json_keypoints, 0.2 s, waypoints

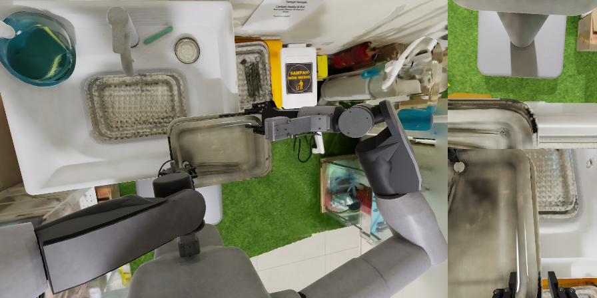R 368 -189 138, 2 60 -80, 100 3 5, 35. L 242 14 128, -3 -1 -100, -8 100 -1, 35. Camera 397 20 738, -17 -21 -96, -4 -97 22
{"right": {"points": [366.0, -261.3, 233.7, 340.8, -189.6, 136.8, 396.0, -188.0, 139.5]}, "left": {"points": [245.8, 15.4, 247.6, 239.9, 40.9, 127.3, 244.1, -13.5, 127.9]}}

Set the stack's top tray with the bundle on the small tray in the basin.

{"right": {"points": [366.4, -257.7, 231.3, 340.7, -185.9, 134.7, 395.5, -183.4, 137.6]}, "left": {"points": [245.8, 15.4, 243.4, 240.1, 40.3, 123.1, 244.3, -13.1, 123.8]}}
